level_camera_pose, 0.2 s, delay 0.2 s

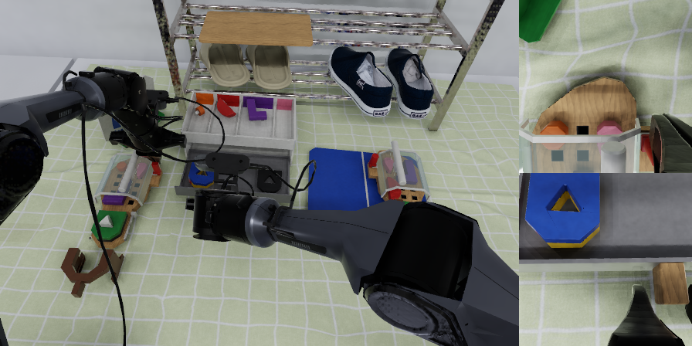R -43 551 379, 3 80 59, 100 2 -8, 31. L -205 533 486, 1 97 24, 100 0 -4, 0. Camera 579, 2 77 64, 100 -2 0
R489638345503580559600502492031 L449633372501597524600500496000

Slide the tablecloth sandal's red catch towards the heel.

R489635343503580559600502493032 L449634369502597525600500496000
